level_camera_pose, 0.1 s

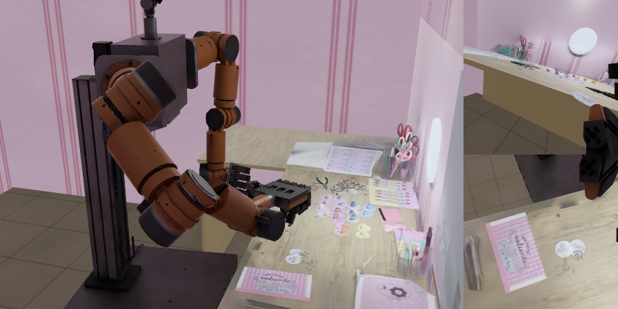R 143 742 1423, -14 98 17, -95 -8 -29, 51, tips -96 -73 150, -103 -125 153, -79 -143 151, -37 -90 44, -19 -109 35. L 107 825 1764, 90 39 -18, 23 -80 -56, 36, tips -97 78 145, -94 112 147, -69 129 147, -37 91 42, -18 109 35. Base. Camera 856, 0 34 94, 100 0 0
R536685606486598517405492471051t500500500i500500500m500500500r500500500l500500500 L527706691590539482523420444036t500500500i500500500m500500500r500500500l500500500 B500500500

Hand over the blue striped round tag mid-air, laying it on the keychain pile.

R536687606486598517405492471050i501501500m500501500l500500499 L526707691592532479517417447035i500500499
